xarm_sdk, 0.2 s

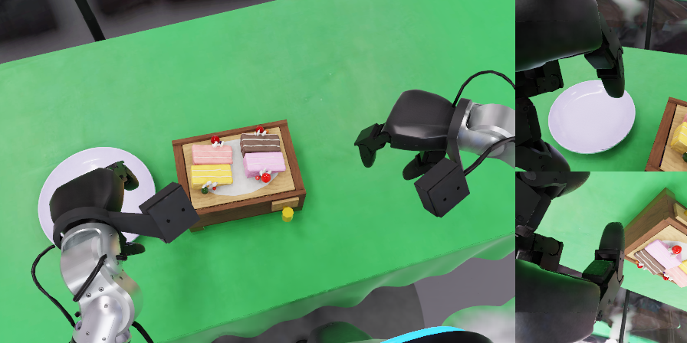R 262 -210 176, -1 12 -99, 59 80 9, 44, tips 13 53 133, 12 106 128, -32 41 64. L 311 151 178, 1 -21 -98, -99 16 -5, 76, tips -2 -40 124, -2 -131 133, -39 -44 57. Camera 72 59 771, 38 -13 -92, -34 -94 0
right.set_servo_cartesian([261.5, -209.6, 175.5, 174.6, -4.7, 143.8])
right.set_gripper_position(389)
right.move_thumb(12.9, 53.5, 132.7)
right.move_index(11.8, 106.3, 127.8)
right.move_middle(-31.8, 41.4, 64.1)
left.set_servo_cartesian([310.6, 150.6, 177.8, -177.3, -11.6, -99.7])
left.set_gripper_position(679)
left.move_thumb(-1.9, -40.5, 123.9)
left.move_index(-2.0, -130.7, 133.1)
left.move_middle(-39.0, -43.6, 56.9)

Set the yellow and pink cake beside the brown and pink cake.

right.set_servo_cartesian([261.5, -209.5, 175.6, 174.5, -4.7, 143.8])
right.set_gripper_position(443)
right.move_thumb(13.1, 54.1, 132.7)
right.move_index(11.9, 105.7, 127.7)
left.set_servo_cartesian([305.8, 167.1, 189.0, -175.5, -13.5, -101.5])
left.set_gripper_position(649)
left.move_thumb(-2.0, -40.1, 123.9)
left.move_index(-2.1, -131.1, 133.1)
